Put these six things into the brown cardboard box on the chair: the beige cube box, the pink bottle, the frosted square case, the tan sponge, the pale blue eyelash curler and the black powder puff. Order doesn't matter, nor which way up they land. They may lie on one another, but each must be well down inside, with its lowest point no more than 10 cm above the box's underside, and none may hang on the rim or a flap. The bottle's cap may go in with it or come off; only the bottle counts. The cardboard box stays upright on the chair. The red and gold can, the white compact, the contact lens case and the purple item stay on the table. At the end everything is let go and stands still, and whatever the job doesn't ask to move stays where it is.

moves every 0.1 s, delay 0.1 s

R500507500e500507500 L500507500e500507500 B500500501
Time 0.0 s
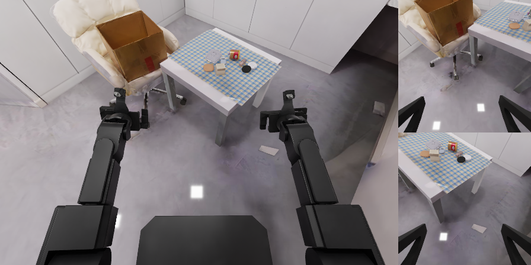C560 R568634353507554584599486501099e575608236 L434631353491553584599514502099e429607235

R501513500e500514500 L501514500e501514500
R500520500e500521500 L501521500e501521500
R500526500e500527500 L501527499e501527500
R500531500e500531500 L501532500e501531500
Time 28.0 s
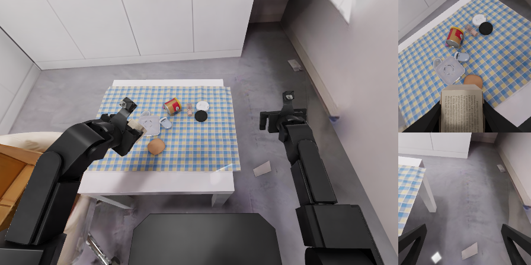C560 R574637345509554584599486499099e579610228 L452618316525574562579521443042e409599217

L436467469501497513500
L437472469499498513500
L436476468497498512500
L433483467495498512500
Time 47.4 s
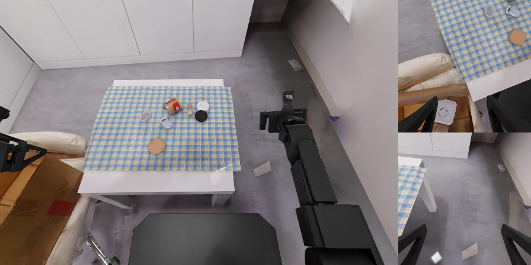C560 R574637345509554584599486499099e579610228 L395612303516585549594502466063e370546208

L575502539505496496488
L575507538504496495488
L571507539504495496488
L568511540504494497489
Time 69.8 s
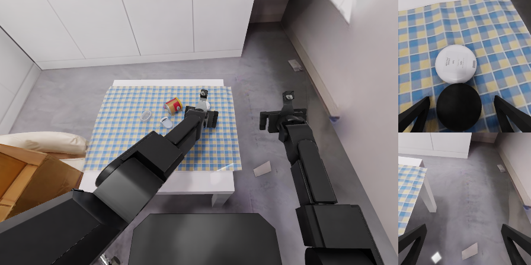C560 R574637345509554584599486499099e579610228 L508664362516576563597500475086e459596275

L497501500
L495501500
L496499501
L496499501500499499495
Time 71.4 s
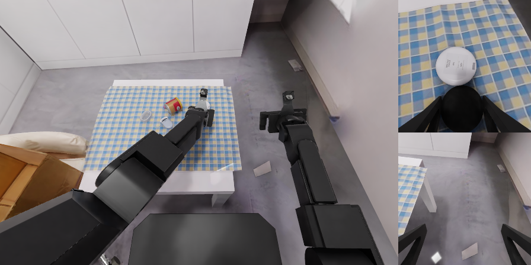C560 R574637345509554584599486499099e579610228 L508663362516576563597499476052e459596275

L498502500500500500492
L498502500500500500492
L497502500500500500492
L498502499500500500492
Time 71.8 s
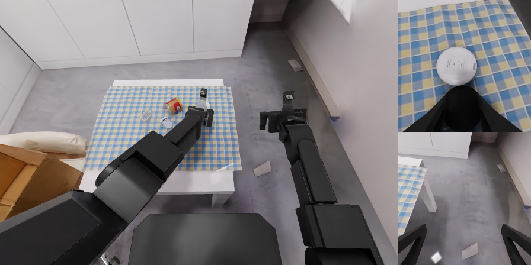C560 R574637345509554584599486499099e579610228 L508663362516576563597499477041e459596275

L498502499500500500492
L497502499500499500492
L497503499500499500492
L498503499500500500492
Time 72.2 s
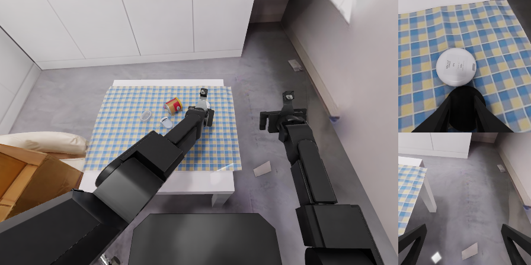C560 R574637345509554584599486499099e579610228 L508663362516575564597499477029e459596275

L498503499499500500492
L497503499499500500492
L497503499500500500492
L497504499500499500492
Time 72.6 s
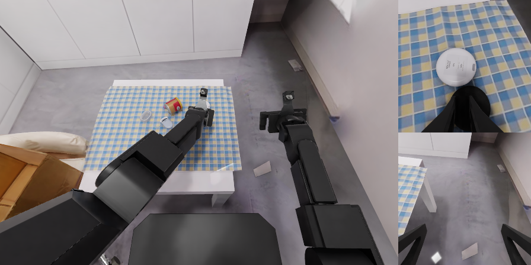C560 R574637345509554584599486499099e579610228 L508663362516576563597499476016e459596275

L497503499500499500494
L497503498499500500495
L497504498499500500495
L497503499500499500495
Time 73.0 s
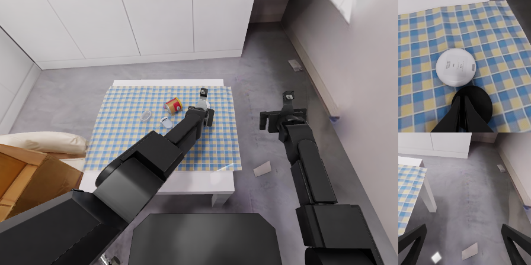C560 R574637345509554584599486499099e579610228 L508663363516575564597499476003e459596275

L497503499
L497504499
L497504498
L497504498499500500506
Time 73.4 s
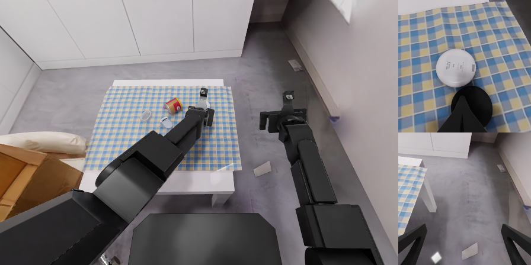C560 R574637345509554584599486499099e579610228 L508663363516575564597499476000e459596275

L497504498
L496504499
L496503499
L496504499
L496503499
L496504499
L496504499
L496504499
L496503499
L496503499
L496503499
L496503499
L496503499
L496503499
L496503499
L496503499
L496503499
L496503499
L497503499
L498503499
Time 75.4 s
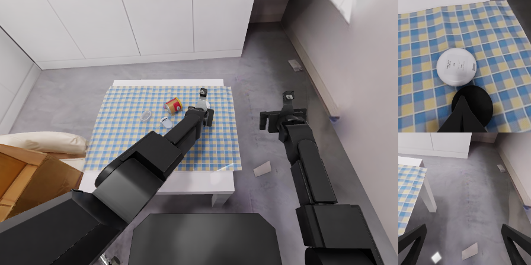C560 R574637345509554584599486499099e579610228 L508663362517575564597499476000e458596274

L499503499
L499502500
L499502500
L499502500
L499496497
L499489494
L503481492501503501540
L508476492501507502540
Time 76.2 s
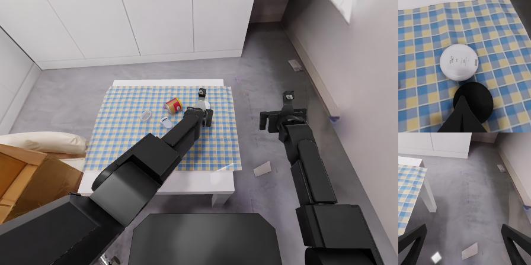C560 R574637345509554584599486499099e579610228 L506662360516577561597498477005e456597273

L513475495502507501540
L513478498503506500540
L510488498502504500532
L505495499502502501517
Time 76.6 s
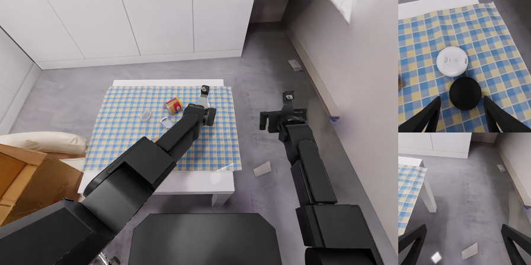C560 R574637345509554584599486499099e579610228 L509655357519578560596499471063e453599270

L503499500
L503499500
L503499501
L503498501
L503499501
L503498501
L503499501
L503498501
L503499501
L503498501
L503499501
L503498501
L503499501
L503499501
L503499501
L503499501
L503499501
L503499501
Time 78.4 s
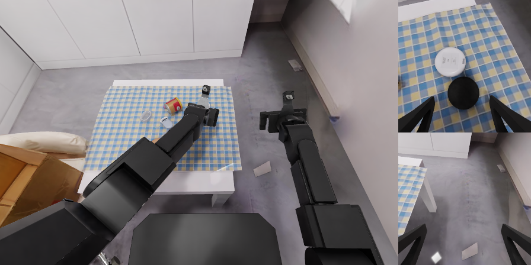C560 R574637345509554584599486499099e579610228 L509655357519577561595500470073e453599270

L503499501
L502499500
L502499500
L502499501
L502499501
L503506503
L504513504
L503521505
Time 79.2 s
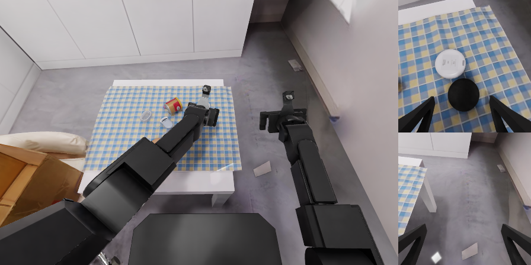C560 R574637345509554584599486499099e579610228 L509655358519576562595501470073e453599271

L508522506
L512517505
L511512504
L507507502
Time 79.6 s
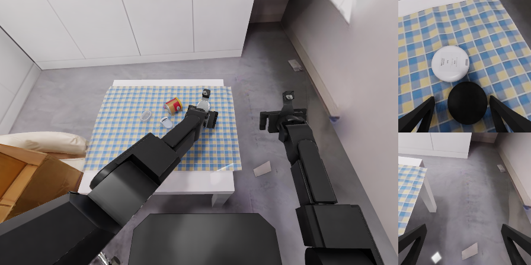C560 R574637345509554584599486499099e579610228 L509662360518576562595503469073e456597274

L506504500
L508500500
L509498500
L509498500
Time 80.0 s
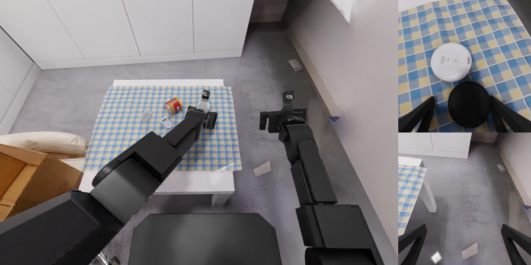C560 R574637345509554584599486499099e579610228 L508664360517577562595503470073e457596275

L509498501
L509498501
L509498501
L509498500
L509498500
L507498501
L506499501
L506499501
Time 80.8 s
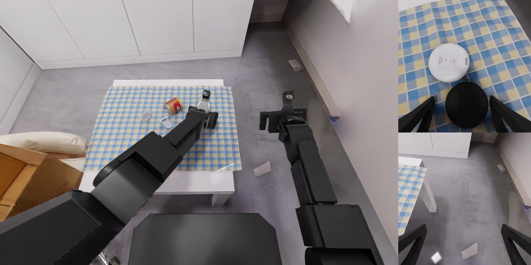C560 R574637345509554584599486499099e579610228 L509664360518577561595502470073e458596275

L506499500
L506499500
L506499501
L506499500
L506499500
L506499500
L506499500
L506499500
L505499500
L502499501
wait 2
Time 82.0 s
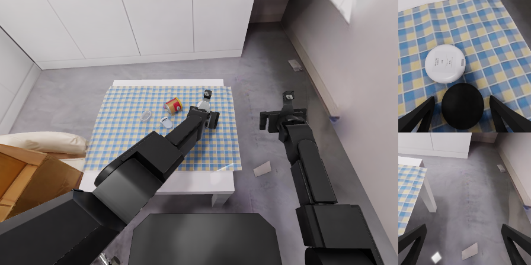C560 R574637345509554584599486499099e579610228 L511663360518577561595501470073e459596275

L500501501
hold
L500502500500500500495
L501502500500500500495
L500502500499500500495
L501502500499500500495
L500501500500500500495
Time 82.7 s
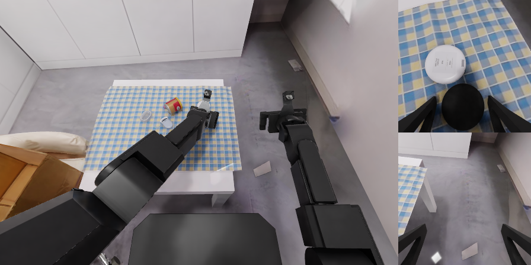C560 R574637345509554584599486499099e579610228 L511663361518577561595501470067e459596275

L500501500500500500495
L500502499500500500495
L500501499500500500495
L500502499500500500495
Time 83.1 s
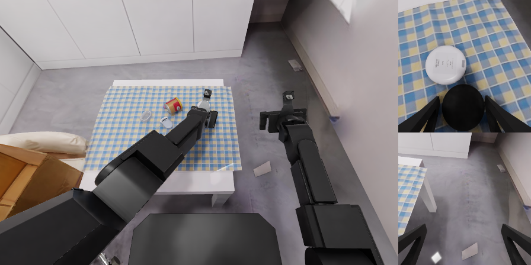C560 R574637345509554584599486499099e579610228 L511663361518577561595501470059e459596275

L501502499500500500495
L500502499500500500495
L500502499500500500495
L501502499500500500495
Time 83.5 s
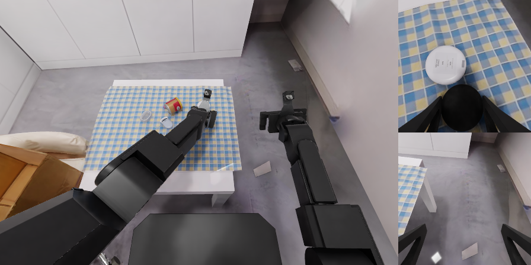C560 R574637345509554584599486499099e579610228 L511663361518577561595501470052e459596275

L500502499500500500495
L500502499500500500495
L500502499500500500495
L500502499500500500495
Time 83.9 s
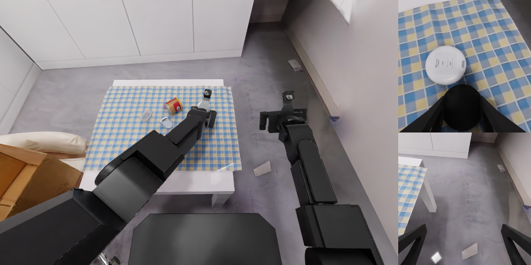C560 R574637345509554584599486499099e579610228 L511663361518577561595501470045e459596275

L500502499500500500495
L501502499500500500495
L500502498500500500495
L501502499500500500495
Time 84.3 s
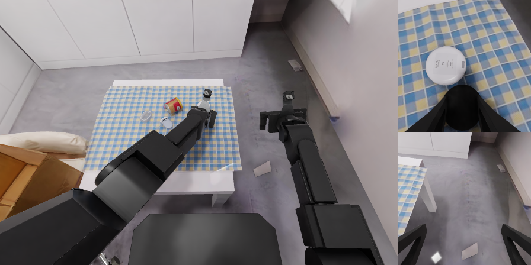C560 R574637345509554584599486499099e579610228 L511663361519577561595501470038e459596275

L501501499500500500495
L500502499500500500495
L499502499500500500495
L499502499500500500495
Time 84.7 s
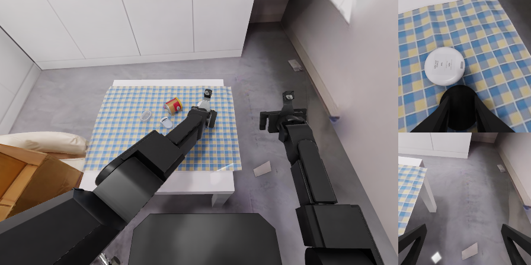C560 R574637345509554584599486499099e579610228 L511663361519577562595501470031e459596275

L499502499500500500495
L499502499499500500495
L499502499499500500495
L499502499500500500495
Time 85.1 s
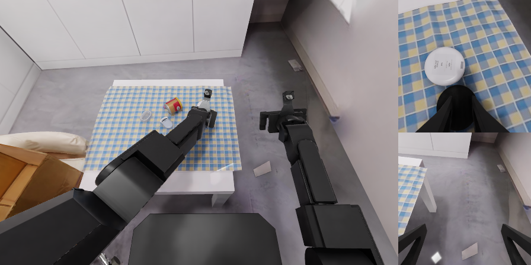C560 R574637345509554584599486499099e579610228 L511663361519577561595501470024e459596275

L498502499500500500495
L498502500500500500495
L498502500500500500495
L498502500500500500495
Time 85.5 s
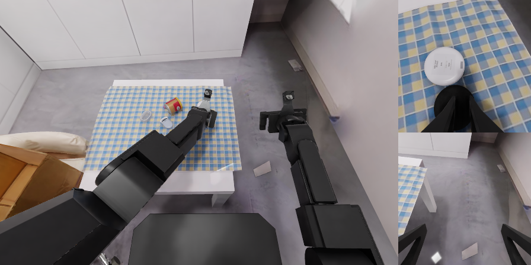C560 R574637345509554584599486499099e579610228 L511663361519577561595501470017e459596275

L498502499499500501495
L498502499499500501495
L498502499500500500495
L499502499500500500495
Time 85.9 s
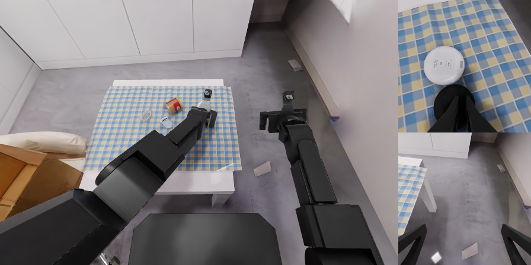C560 R574637345509554584599486499099e579610228 L511663361519577561595501470009e459596275

L498502500500500500495
L498501500
L498502500
L498502500
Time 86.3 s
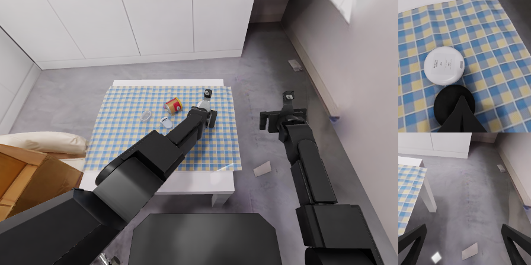C560 R574637345509554584599486499099e579610228 L511663361519577561595501470000e459596275

L498502500
L498502499
L498502499
L498502500
L498501500
L498502500
L498502500
L498502500
L498502499
L498502499
L498502500
L498501500
L498502500
L498501500
L498502500
L498502500
L497502500
L498502499
L498502500
L498501500
L498502500
L498502500
L498502500
L498502499
L498502499
L498501500
L498497500
L498494500
L498491500499500501540
L497490500497500502540
L493492502496500502540
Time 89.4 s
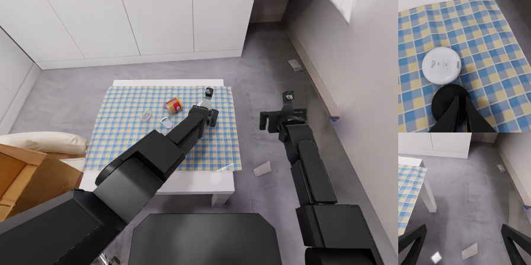C560 R574637345509554584599486499099e579610228 L513661360519579558595499470019e459596275

L490493505496500502540
L487495507496500503528
L487496509496500503514
L488500507496500503500e494490513
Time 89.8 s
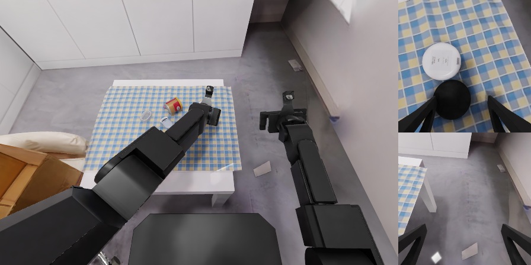C560 R574637345509554584599486499099e579610228 L512660359517584551595499469068e459595277

L487504505496499503500e495491512
L486505503498500505500
L486505503500499503500
L489504502
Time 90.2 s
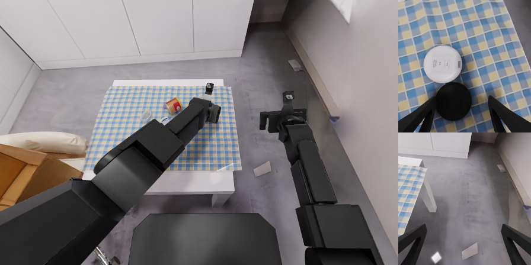C560 R574637345509554584599486499099e579610228 L512659360517586548595498469069e459592280

L489503502
L489504501
L489503502
L489504501
L489504501
L489504502
L489503502
L489504501
L489503502
L489504501
L489503502
L489503502
L489503502
L489504502
L489503502
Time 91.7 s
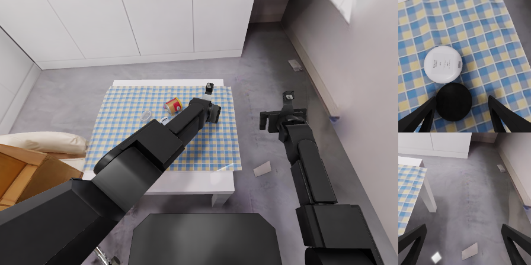C560 R574637345509554584599486499099e579610228 L512659360517586548595499469069e459592280

L491503501
L493502501
L494502501
L494502501
L494502501
L494502501
L494502501
L495502501
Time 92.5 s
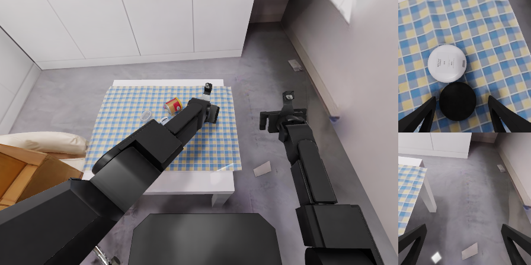C560 R574637345509554584599486499099e579610228 L510660360516586548595500470069e458592280

L498501501
hold
hold
L500503500
L500505500
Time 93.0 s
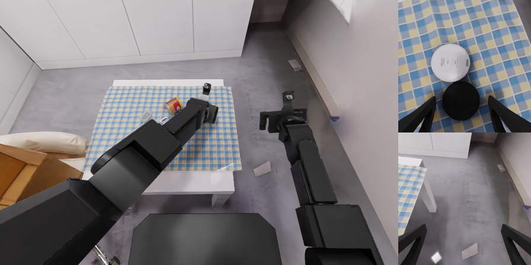C560 R574637345509554584599486499099e579610228 L509660361515586548595500470069e457592280

L500507500
L501507500
L503505500
L505503501
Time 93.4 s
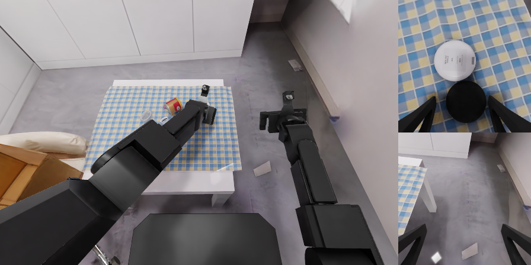C560 R574637345509554584599486499099e579610228 L507663361514586548596501471069e457592280

L505503500
L505503500
L507503500e504496506
L508503500e505495507
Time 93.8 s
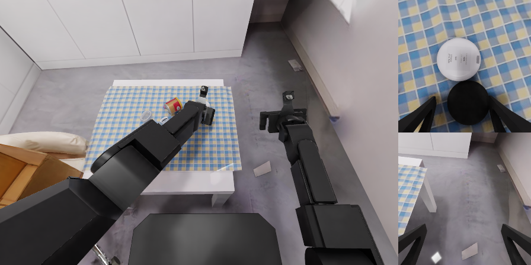C560 R574637345509554584599486499099e579610228 L506664361514587548596501471069e457591281

L505501501
L505503499
L505504498
L505505497
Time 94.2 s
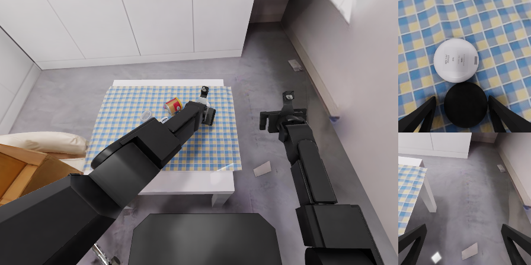C560 R574637345509554584599486499099e579610228 L507665361514586549596501470069e458590282

L500500500
L500500500500500500500
L503499500
L503500499
